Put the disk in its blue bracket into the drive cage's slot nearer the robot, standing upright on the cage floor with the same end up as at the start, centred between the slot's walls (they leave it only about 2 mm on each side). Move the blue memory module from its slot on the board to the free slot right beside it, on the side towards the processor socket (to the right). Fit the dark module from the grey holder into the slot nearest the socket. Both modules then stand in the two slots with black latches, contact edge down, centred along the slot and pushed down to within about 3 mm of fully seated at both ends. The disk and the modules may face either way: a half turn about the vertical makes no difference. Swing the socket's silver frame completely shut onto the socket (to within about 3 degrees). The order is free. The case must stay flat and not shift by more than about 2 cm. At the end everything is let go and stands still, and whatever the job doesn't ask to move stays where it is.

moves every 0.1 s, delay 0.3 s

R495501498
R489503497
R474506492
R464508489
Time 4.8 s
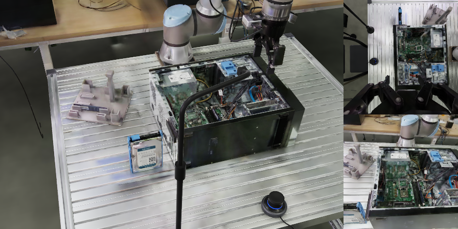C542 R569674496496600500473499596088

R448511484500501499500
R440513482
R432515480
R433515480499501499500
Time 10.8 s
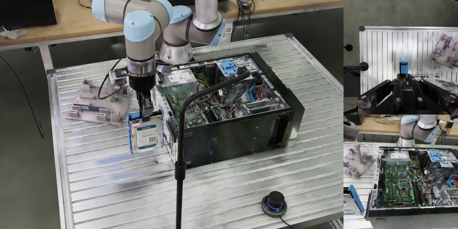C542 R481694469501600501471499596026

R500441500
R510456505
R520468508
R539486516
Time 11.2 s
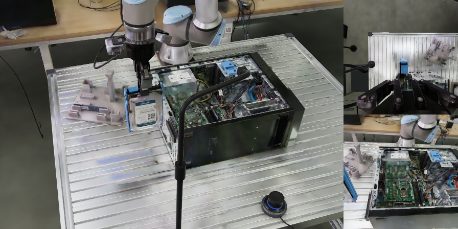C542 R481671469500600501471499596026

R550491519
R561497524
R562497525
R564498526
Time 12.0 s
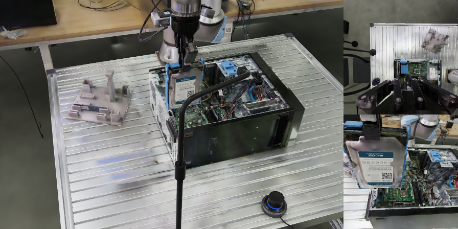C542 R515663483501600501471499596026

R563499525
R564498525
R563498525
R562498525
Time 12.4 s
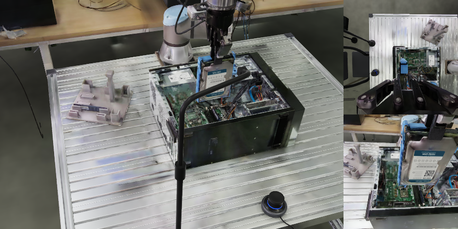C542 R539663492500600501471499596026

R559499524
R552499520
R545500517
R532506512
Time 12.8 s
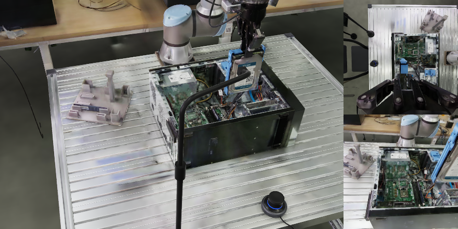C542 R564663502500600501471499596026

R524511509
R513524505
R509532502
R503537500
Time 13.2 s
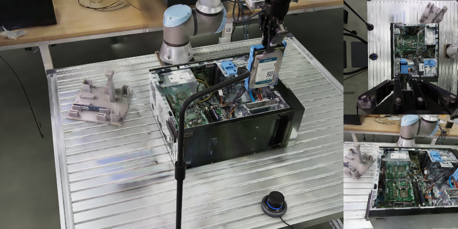C542 R575665507500600501471500596026

R501532500
R499523500
R499516499
R500506499
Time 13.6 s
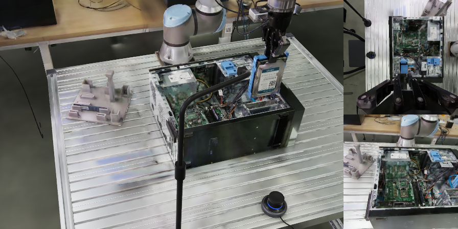C542 R577676507500600500471500596026

R500503499
hold
hold
hold
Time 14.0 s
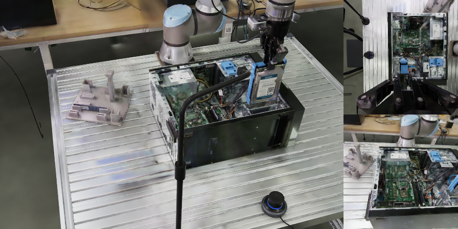C542 R577680507500600500471500596026

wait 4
R500503499500499500490
R500507499
R500512500
R499514501
R499515501
R499514500
R500518500
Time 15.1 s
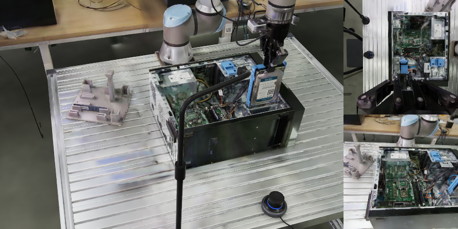C542 R577683507500600500471500596026

R500521500
R499531501
R499538501
R499544501
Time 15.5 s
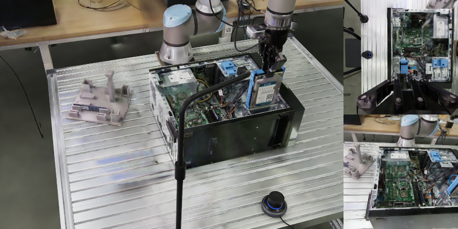C542 R577689507500600500470500596026

R500545500
R500542501
R499539501
R499529501
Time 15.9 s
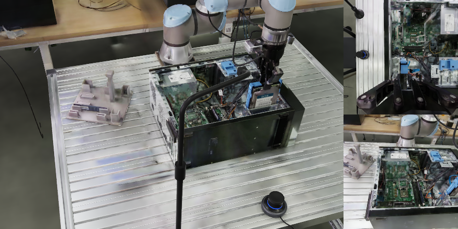C542 R577703507500600500470500596026

R499522501
R500514500
R500512501
R500507500
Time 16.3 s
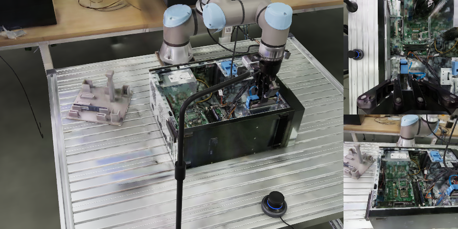C542 R577715507500600500470500596026

R499504501
hold
hold
hold
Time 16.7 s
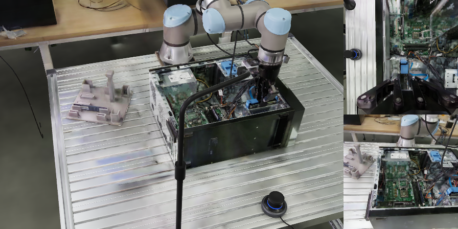C542 R577718507500600500470500596026

hold
R500500500500500500514
R500500500500500500512
R500500500500500500512
R500500500500500500505
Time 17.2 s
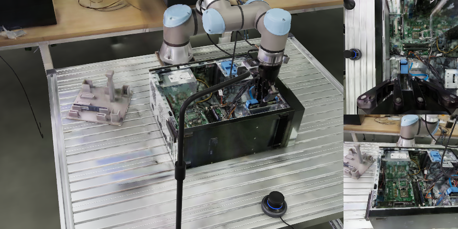C542 R577718507500600501470500596026

hold
hold
hold
hold
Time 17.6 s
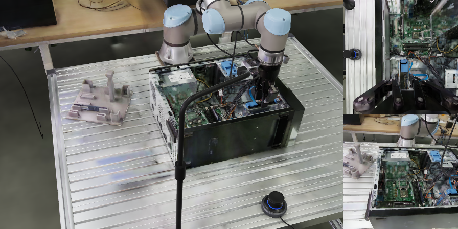C542 R577718507500600501470499596038

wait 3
R500494500
R500489500
R500473500
R500461500
R495451500
R490450502
R473463505500502500489
R460475508500504500489
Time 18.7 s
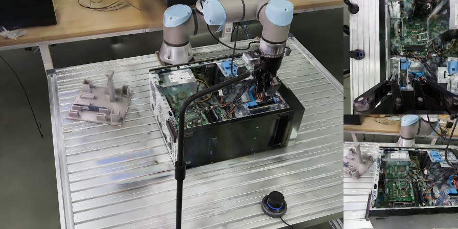C542 R577706507500600501470499596038

R442491512500506500490
R435496514500506500500
R430500516500506500500
R431499515500506500500
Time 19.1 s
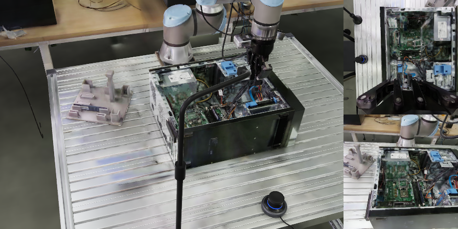C542 R564695510500600501474499597027

R431500515500506500500
R430500515500506500500
R430500515500506499500
R430500515500506499500
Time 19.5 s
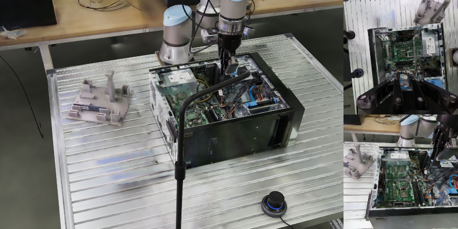C542 R538695515500600501482499598027

R430500515500506500500
R430500516500506500500
R430500516500506500500
R430500515500506500500
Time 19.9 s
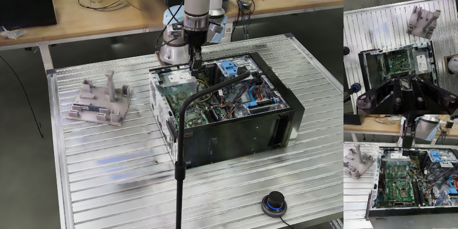C542 R513695520500600500489500599027

R431501515500506500500
R431501515500506500500
R431501516500506500500
R430500515500506500500
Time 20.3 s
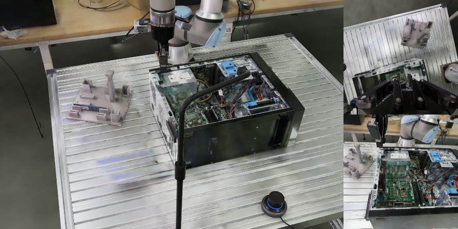C542 R487695526500600500497500600027

R430500514500506500500
R429500514500506500500
R431500514500506500500
R431500514500506500500
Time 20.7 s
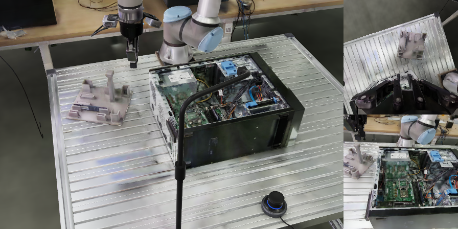C542 R462695532500600500505500600027

R439501512500506499500
R445503510500505499500
R460508507500504500500
R469513506500503500500
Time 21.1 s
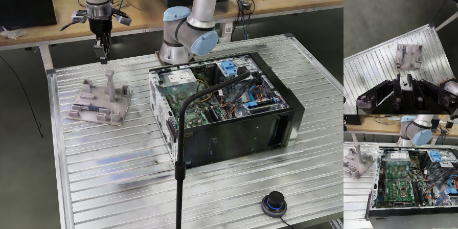C542 R438695537500600500512500599027

R480523504
R484532504
R492537501
R497536501
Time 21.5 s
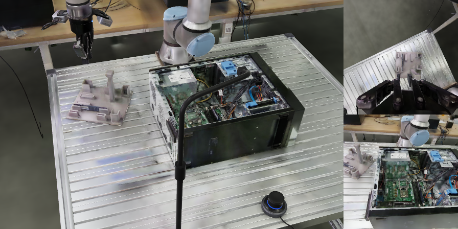C542 R425699539500600500516500599027

R500527500
R501519500
R501508499
R501504500
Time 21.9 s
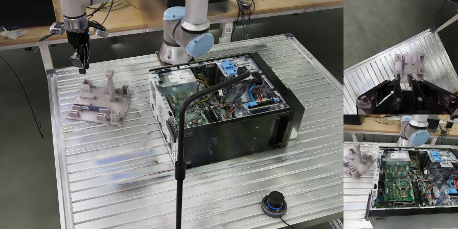C542 R423711540500600500516500599027

hold
hold
hold
hold
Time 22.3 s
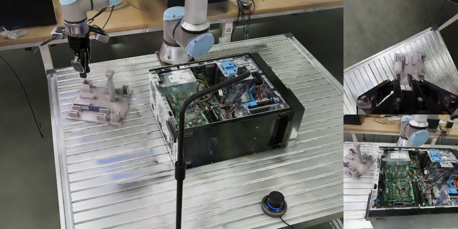C542 R423713540500600500516500599027

R500506500500500500491
R499510501500500500491
R498522501500500500492
R498531502
R498546502
R499554501
R500556501
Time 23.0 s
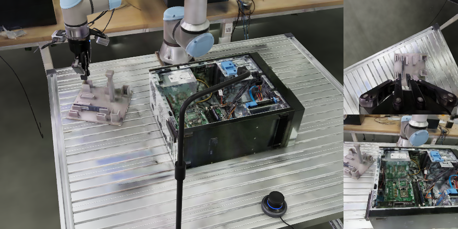C542 R422720540500600500516500599018

R500552500
R500542500
R500536499
R501526500
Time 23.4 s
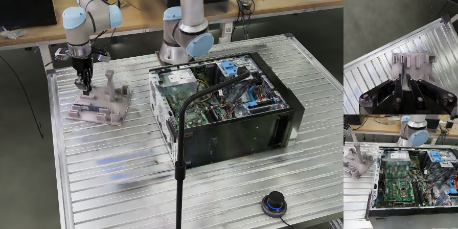C542 R422738541500600500516500599018

R501520500
R501516500
R500516499
R501514499
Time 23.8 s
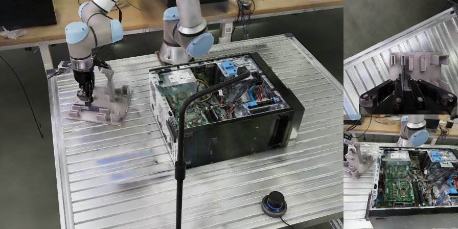C542 R422749541500600500516500599018

R501511500
R501506500
R500503500
hold
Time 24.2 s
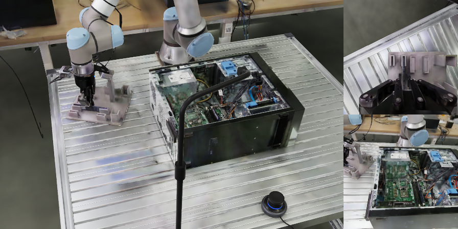C542 R422754541500600500516500599018

hold
hold
hold
hold
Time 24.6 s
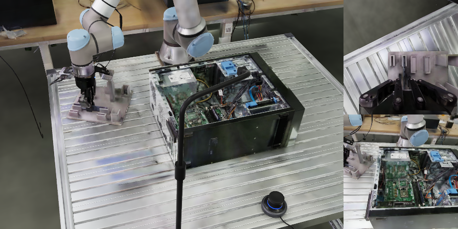C542 R422755541500600501516499599018

hold
R500500500502499500500
R500500501505499499500
R501501502505499499500
R500501502
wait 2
R501500501500500500482
R501500501500500500482
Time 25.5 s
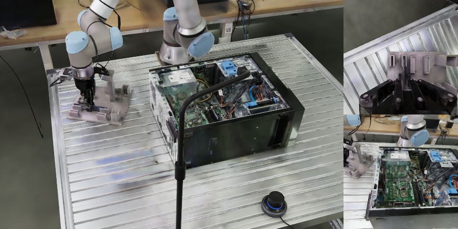C542 R422755541501600505515495599018

R500500501500500500484
hold
hold
hold
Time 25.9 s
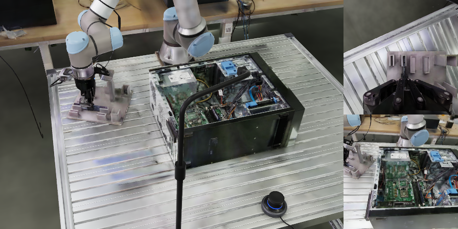C542 R423755541501600505515495599004

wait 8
R500496500
R500491500
R500486499
R500484499
R500481500
R500479500
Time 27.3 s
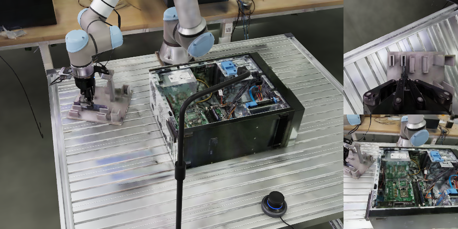C542 R422752541501600505515495599004

R500467500
R500456499
R500440500
R500434500
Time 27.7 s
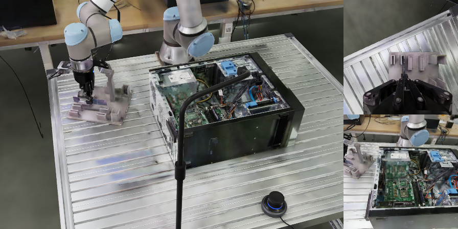C542 R423745541502600505515495599004

R499428500
R499428499
R501431499
R504435499
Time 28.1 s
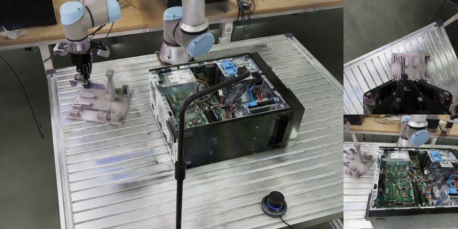C542 R423722541502600505515495599004

R516450497499493500497
R526462494499487500497
R547482490499475499497
R558491487500469499497
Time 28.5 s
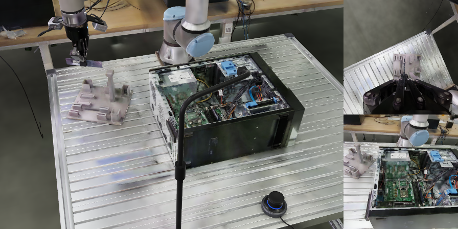C542 R424698541501600505514495599004

R570499485500464499497
R571500485499465500497
R572501485499465499497
R571501485499465499497
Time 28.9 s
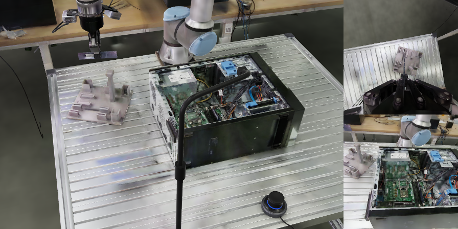C542 R443693537500600504479496598004

R571501485500464499497
R572501486499464499497
R571501486499464499497
R571501485499465499497
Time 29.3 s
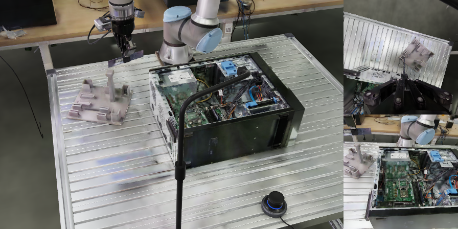C542 R468693531499600503439497579004

R572501485500465500497
R572501485500465500497
R571501485500464499497
R571501485499464499497
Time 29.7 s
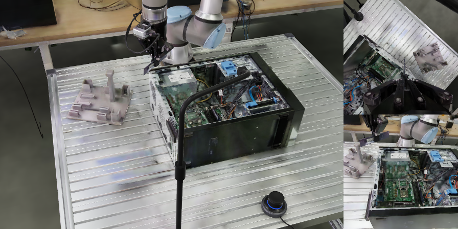C542 R494693526499600502411498545004

R569501485499465499497
R567501486499467499497
R553508488500471499497
R543515491500475499497
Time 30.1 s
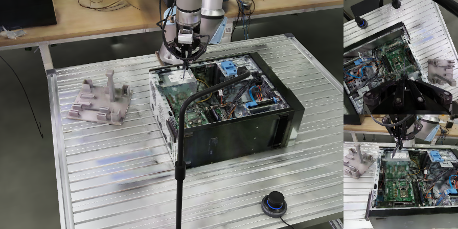C542 R522693520499600500400499497004

R527532494500485500497
R519545497500494500497
R508561499
R504569500
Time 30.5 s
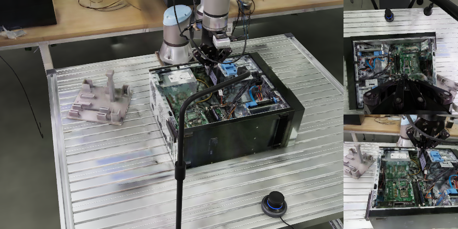C542 R536697517500600500404500471004

R501570501
R502567501
R501555501
R501549501
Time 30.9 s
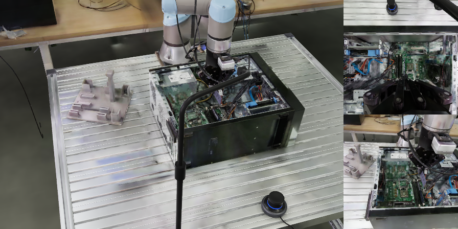C542 R538720517500600499404499471004

R501535501
R501528501
R501520501
R501519501
